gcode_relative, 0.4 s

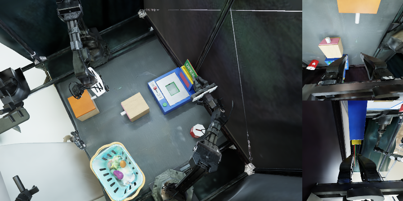R 383 -42 223, 3 100 -6, -100 3 0, 4. L -39 152 202, 21 1 -98, -4 100 0, 44. Camera -33 -301 1193, 15 26 -95, 86 -50 0

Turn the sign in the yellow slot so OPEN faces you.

T1 G91 G1 X-0.8 Y-4.9 Z-3.0 A-0.5 B-0.1 C-0.3 S0.0
T2 G91 G1 X0.0 Y0.0 Z0.0 A0.0 B0.0 C0.0 S44.7
